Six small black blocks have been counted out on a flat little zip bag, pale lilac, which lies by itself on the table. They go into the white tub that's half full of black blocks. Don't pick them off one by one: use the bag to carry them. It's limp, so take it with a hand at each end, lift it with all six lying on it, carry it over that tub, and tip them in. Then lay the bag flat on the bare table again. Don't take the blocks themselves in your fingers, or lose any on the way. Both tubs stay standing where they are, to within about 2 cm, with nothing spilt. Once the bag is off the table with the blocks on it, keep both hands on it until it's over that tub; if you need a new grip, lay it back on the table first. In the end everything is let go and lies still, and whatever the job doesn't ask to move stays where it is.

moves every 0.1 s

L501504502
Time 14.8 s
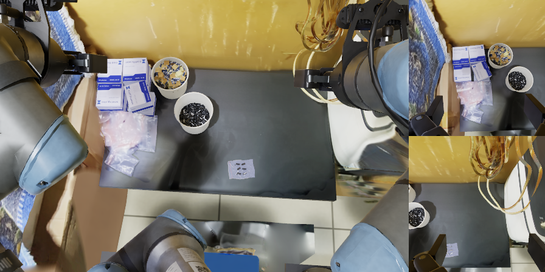C571 R555644321505588546600498494088 L444642329504588547600499493088

L504514507499500498500
L509529515498500496500
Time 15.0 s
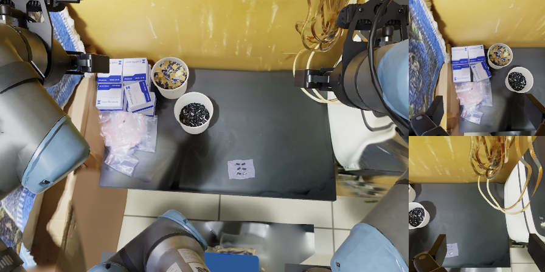C571 R555644321505588546600498494088 L444643329504588547600499493088

L516546521497499494500
L526561524497499494500
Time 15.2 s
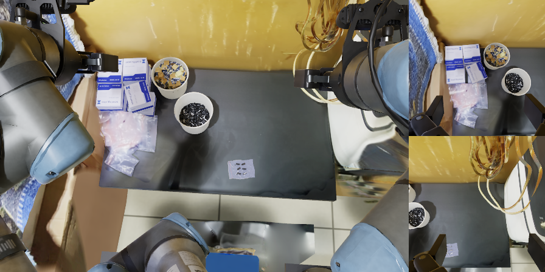C571 R555644321505588546600498494088 L448653334508589545600494494088

L536575523496499493500
L547585519495499492500
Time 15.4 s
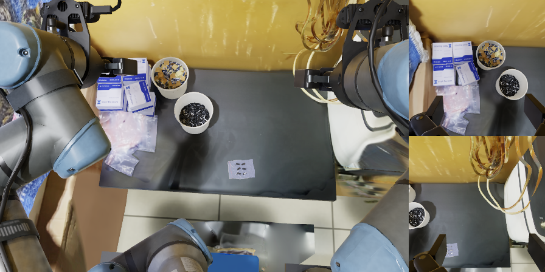C571 R555644321505588546600498494088 L455667338512590543599489495088

L556592510494499491500
L564595498493499491500
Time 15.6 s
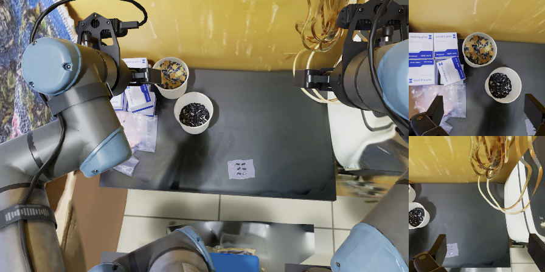C571 R555644321505588546600498494088 L465684340517590539599484496088

L569596484492499492500
L570593471492499493500
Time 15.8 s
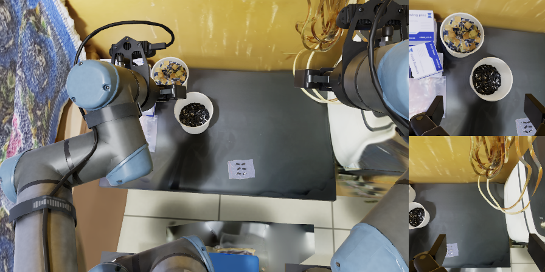C571 R555644321505588546600498494088 L477701337521591535598478498088

L568588458492498494500
L562578449492498495500
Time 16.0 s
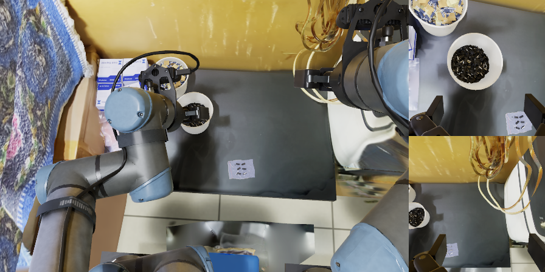C571 R555644321505588546600498494088 L487713332523592532597476499088

L554567444492498496500
L544555444493499497500
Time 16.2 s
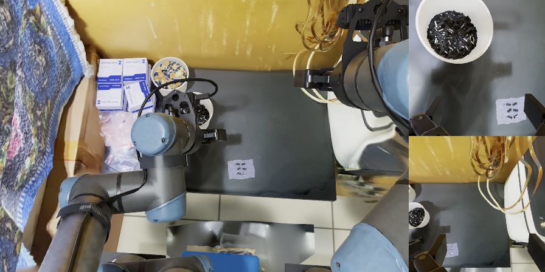C571 R555644321505588546600498494088 L497726322526593528596473502088

L533543449494499498500
L523531459496500498500
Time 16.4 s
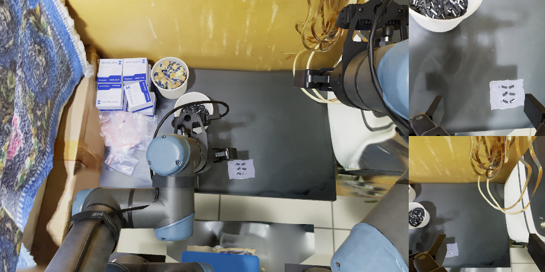C571 R555644321505588546600498494088 L504735312527593524596472503088

L513518474
L506508488
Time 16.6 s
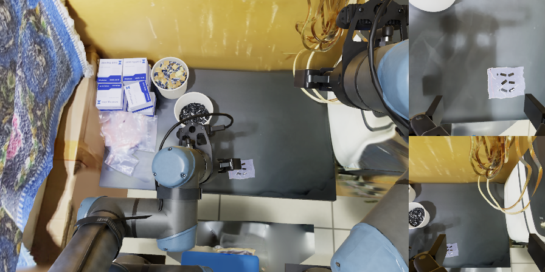C571 R555644321505588546600498494088 L507739306528593522596471504088

L502502497
hold
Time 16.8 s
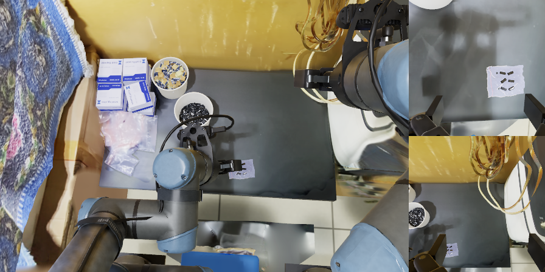C571 R555644321505588546600498494088 L507739305528593522595471504088

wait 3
R497505501
R490518505497499501500
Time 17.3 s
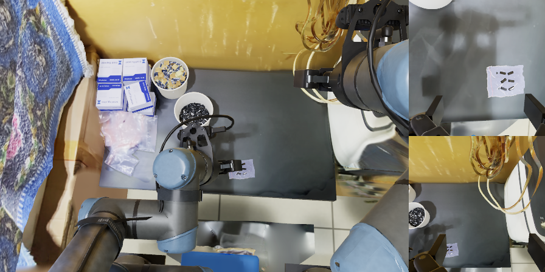C571 R555645321504589546600498494088 L507739305528593522595470504088

R480539511494498502500
R472560515490497504500
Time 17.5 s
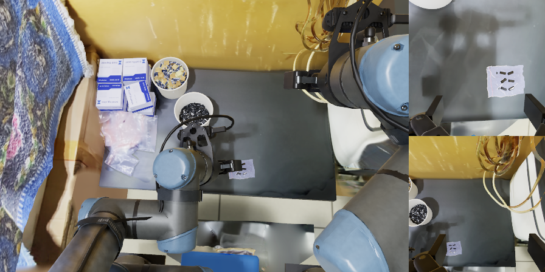C571 R551653323502591542600499496088 L507739305528593522595470504088

R467578515488496506500
R468592513486495507500
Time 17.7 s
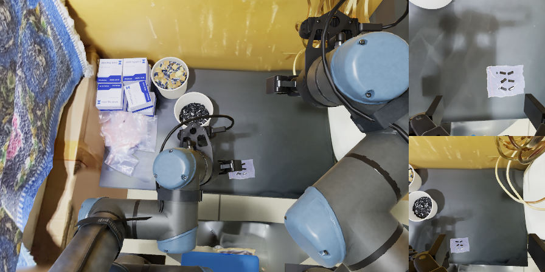C571 R544667326498594535600503498088 L507739305528593522595470504088

R471603508485495509500
R477608501485495510500
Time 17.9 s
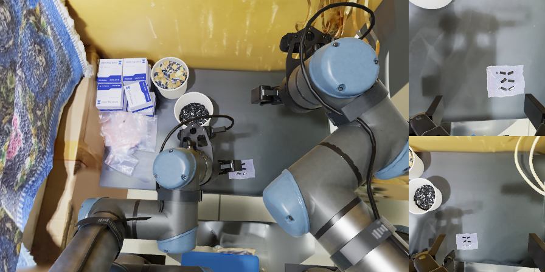C571 R539686327491596526600509501088 L507739305528593522595471504088

R483607491485495512500
R490602482486495512500
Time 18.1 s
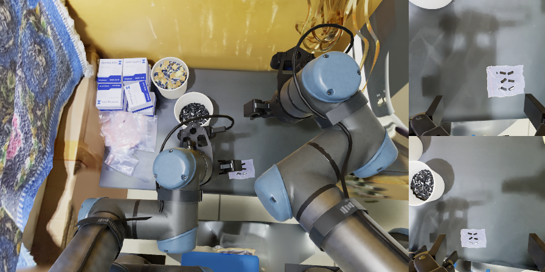C571 R536705325484597517599516503088 L507739305528593522595471504088

R496592474487495513500
R500579469489496513500
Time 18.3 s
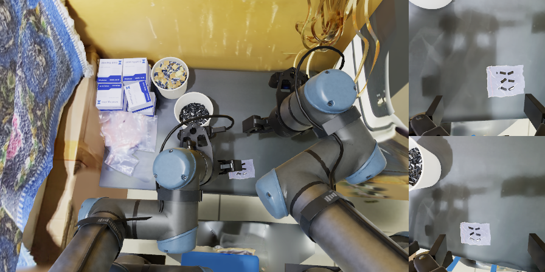C571 R536721321475597508597524504088 L507739305528593522595471504088

R502564467491497512500
R503549468493498510500
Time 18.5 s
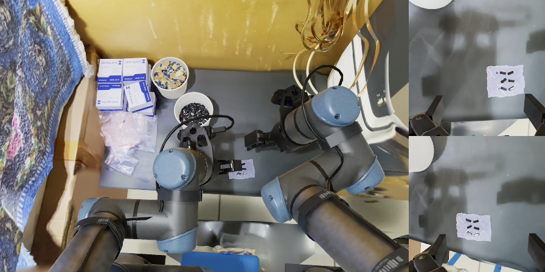C571 R536732315468595503595532504088 L507739305528593522595471504088

R503535473494498508500
R502520482496499505500
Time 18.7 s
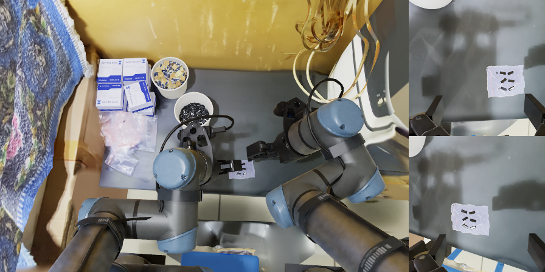C571 R537738310464593499593536504088 L507739305528593522595471504088

R501509492
R500502498
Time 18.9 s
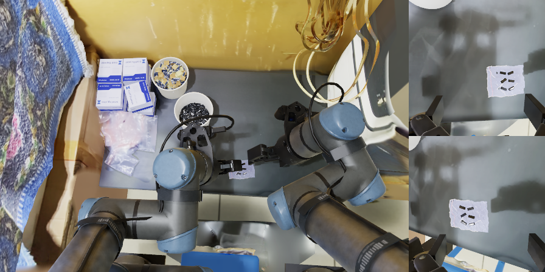C571 R537739309463593498593537504088 L507739305528593522595471504088

hold
hold
hold
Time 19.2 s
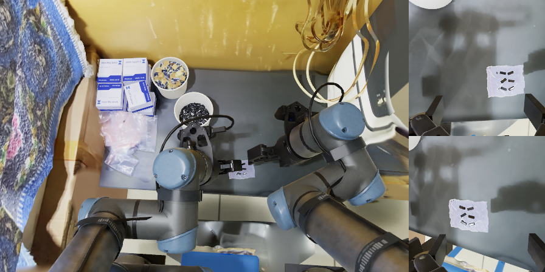C571 R537739309463593498593537504088 L507739305528593522595471504088

R498504500500500500460 L504504501498500499460
R495508500500500500460 L509508503497500499460
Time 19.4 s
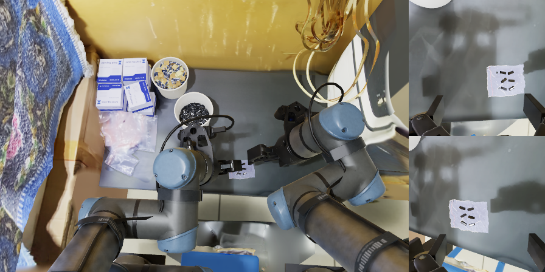C571 R537740309463593498593538504088 L507740305528593522595470504087

R493511500500499500460 L512510504496501498460
R495507500500499500460 L508506504498501499460
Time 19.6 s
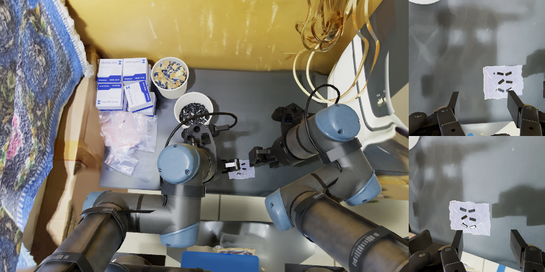C571 R535742309462593498593538504051 L510742306529594519595469504051

R496507500500499500464 L506505503496501498463
R497507500500500500471 L506506503495501497474
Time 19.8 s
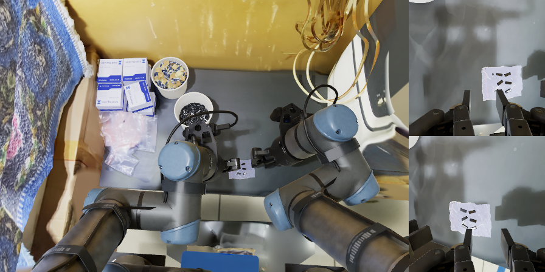C571 R534743309462593498593538505027 L511743306530594517595469505025

R496509500500500500484 L508508503493502496488
R496508500 L507508502494502497500
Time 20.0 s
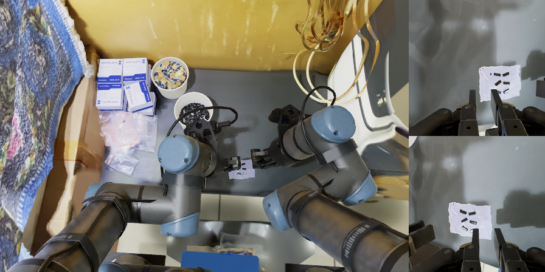C571 R534744309462593498592538505019 L512744307532594513594467505019

R497506500 L505505502495502498500
R498506500 L504505501496501498500
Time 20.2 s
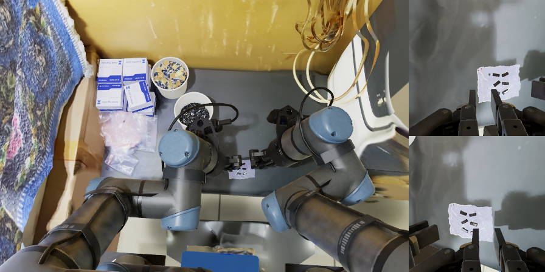C571 R533745309462593498592538505019 L513745307534594510594466505019

R498506500 L504505502497501498500
R498507500 L504506502497501498500
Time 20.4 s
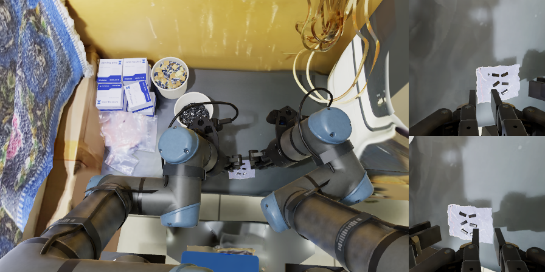C571 R533747309462593498592538505019 L514747307535593507593464505019

R498506500 L503505502497501499500
R499505500 L503505502497501499500
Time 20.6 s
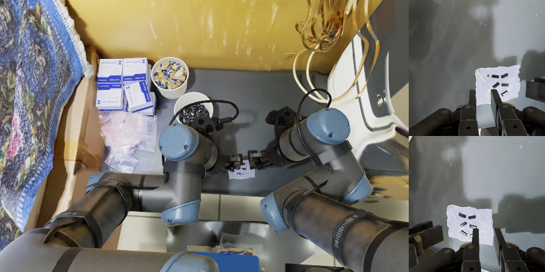C571 R532748309462593498592538505019 L514747307536593505593464505019

R499505499 L502504502
R499504499 L503504501498500498500
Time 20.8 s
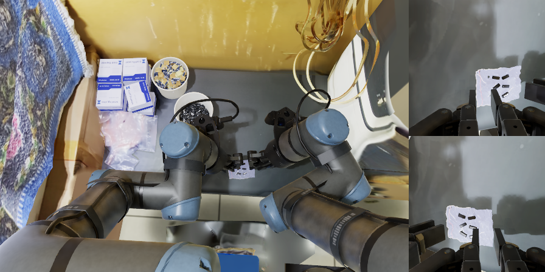C571 R532748309462593498592538505019 L515748308536593504593464506019

R499504500500499500500 L502503501
R499503500 L502503501499501499500
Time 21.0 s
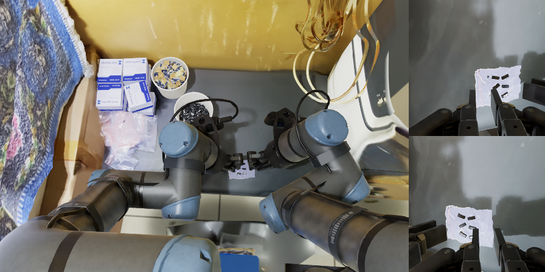C571 R532749309462593498592538505019 L515749307537593503593463506019

R499503500 L501502502
R499502501 L501502501
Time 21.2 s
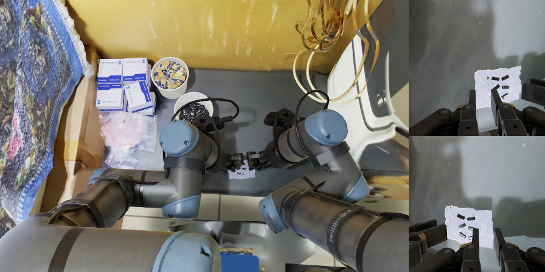C571 R532749309462593498592538506019 L515749308537593503593463505019

R500503500 L501502501
R500503500 L501502501
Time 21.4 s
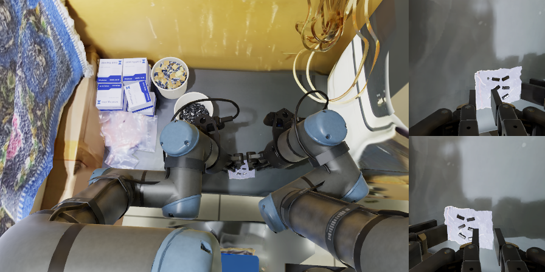C571 R532750309462593498592538506019 L515750308537593502593463505019

R500503500 L500503501
R500503500 L500503501
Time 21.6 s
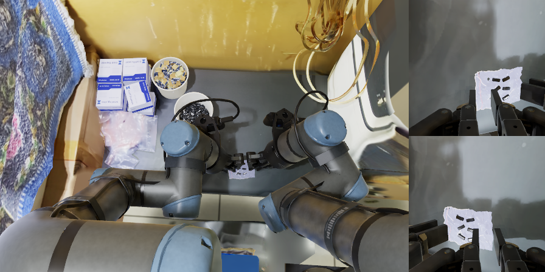C571 R532750309462593498592538506019 L515750308537593502593463505019

R500503500 L500503501
R500503500 L500503500
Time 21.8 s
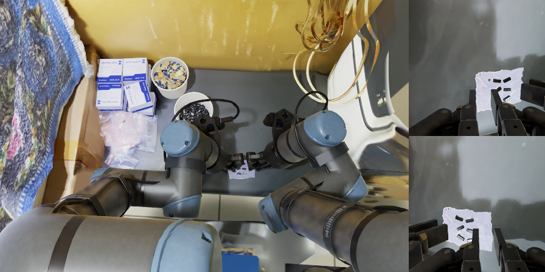C571 R532751309462593498592538506019 L515751308537593502593463505019

R499503500 L500503500
R499503500 L501503500
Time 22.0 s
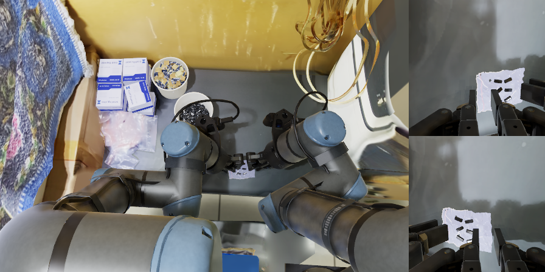C571 R532751309462593498592538506019 L516751308537593502593463505019

R499503499 L501502500
R500503499 L501502500
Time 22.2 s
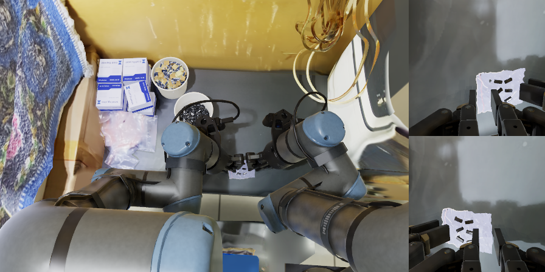C571 R531752309462593498592538506019 L516752308537593502593463505019

hold
hold
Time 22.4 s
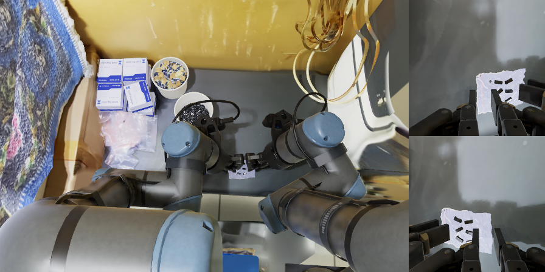C571 R531752309462593498592538506019 L516752308537593502593463505019

hold
hold
R500500500500500500490 L500500500500500500490
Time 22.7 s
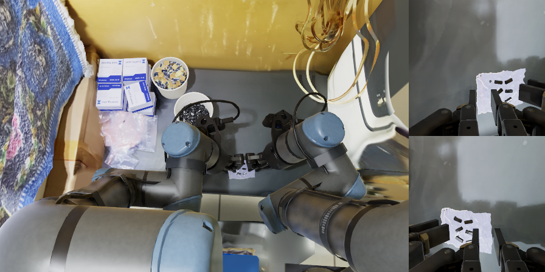C571 R531752309462593498592538506019 L516752308537593502593463505018

R500500500500500500490 L500500500500500500490
R500500500500500500490 L500500500500500500491
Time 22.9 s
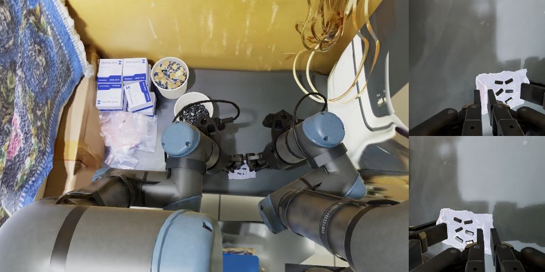C571 R531752309462593498592538506009 L516752308537593502593463505009

hold
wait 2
R501494500500500500492 L500494500500500500492
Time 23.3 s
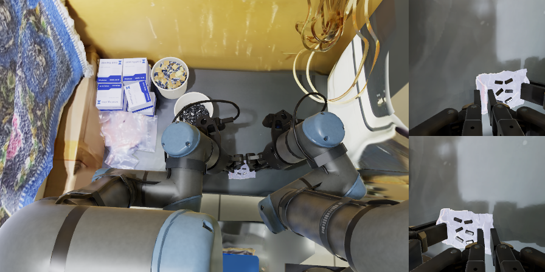C571 R531752309462593498592538506009 L516752308537593502593463505009

R501488500500500500492 L499489500500500500492
R501483501500500500492 L499484500500500500492
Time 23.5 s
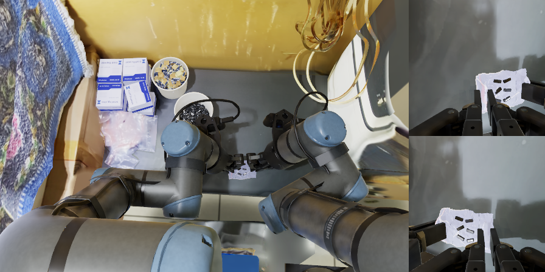C571 R532750309462593497592538505009 L516750308537593502593463505008

R500484502 L499485501
R500486502 L500486501
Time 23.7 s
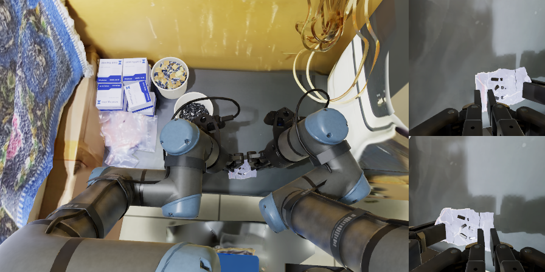C571 R532747309463593497593538505009 L516747308537593502593463505008

R500491501 L500491502
R500495501 L500496501
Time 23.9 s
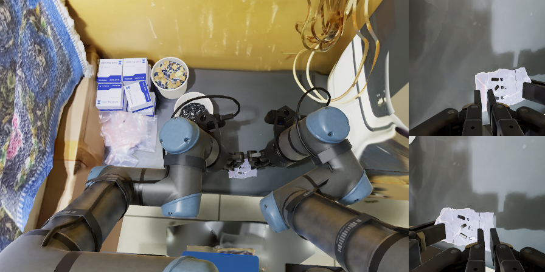C571 R532746309462593497593538505009 L516746308537593502593463505008

hold
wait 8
R497496503 L497495503
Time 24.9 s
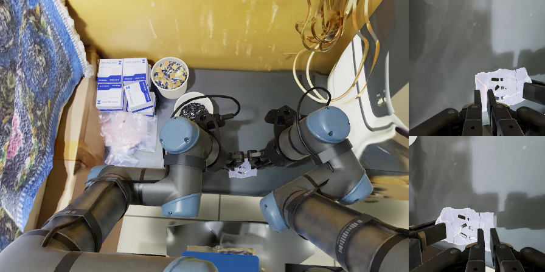C571 R532746309462593498592538505009 L516746308537593502593463505008

R495491506 L495490506
R493487508 L493487509
